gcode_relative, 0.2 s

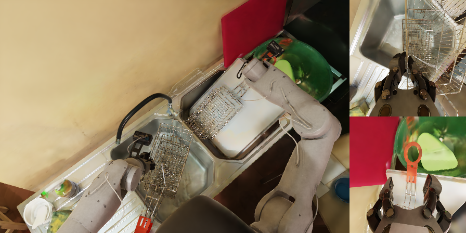R 456 -737 294, 25 -67 -70, -97 -14 -21, 83. L 432 -73 285, 16 -45 -88, -82 -55 13, 3. Camera 169 12 1305, 31 -25 -91, -63 -78 0

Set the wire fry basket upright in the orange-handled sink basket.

T1 G91 G1 X-0.2 Y-7.1 Z-4.8 A0.6 B-0.2 C-2.0 S84.7
T2 G91 G1 X0.4 Y0.2 Z-4.6 A0.0 B-0.4 C-0.1 S0.0
